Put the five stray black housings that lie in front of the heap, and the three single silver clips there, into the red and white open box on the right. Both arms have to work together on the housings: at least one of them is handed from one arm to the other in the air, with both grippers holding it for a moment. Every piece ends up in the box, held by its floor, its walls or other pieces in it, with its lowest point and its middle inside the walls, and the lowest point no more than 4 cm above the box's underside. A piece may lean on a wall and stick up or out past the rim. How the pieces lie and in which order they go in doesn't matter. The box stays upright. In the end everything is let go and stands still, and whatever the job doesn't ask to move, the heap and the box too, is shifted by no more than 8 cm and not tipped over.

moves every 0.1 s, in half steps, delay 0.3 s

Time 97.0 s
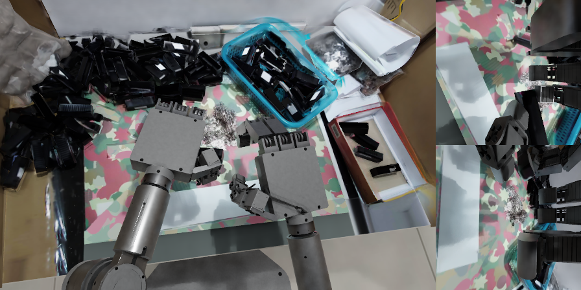C568 R531627294460586531467518407051e611625195 L505634300524596488478518596020e479612179

R489506507491486527500e507500491
R491506505489486527500
R489506505489486527500
R491508507491486527500
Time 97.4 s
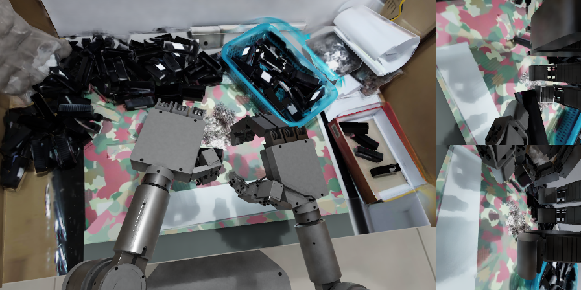C568 R529629295437576517476502403051e615626196 L505634300524596488478518596020e479612179

R479510508496492516500
R469512508e471494509
R471506507e468492502
R479506506
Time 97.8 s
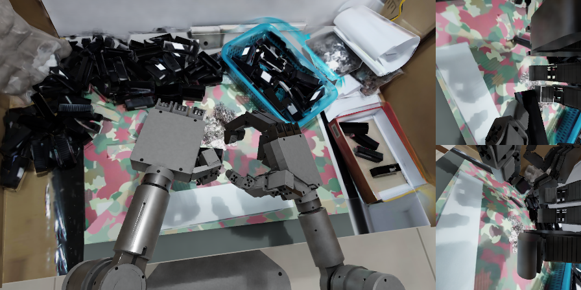C568 R527630296423563506485492401051e618626199 L505634300524596488478518596020e479612179

R486504502
R490502501
R496500502500500498467
R500500504500500500466
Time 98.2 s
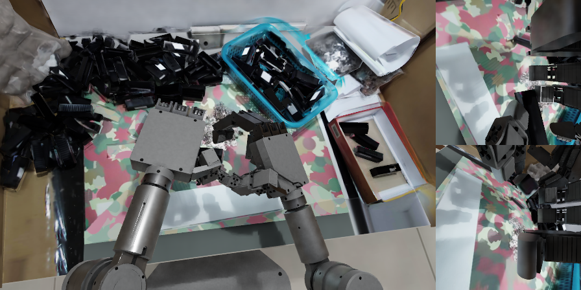C568 R521632297423564506486492401051e614625201 L505634300524596488478518596020e479612179

hold
R502500502e493498491
Re491498491
hold
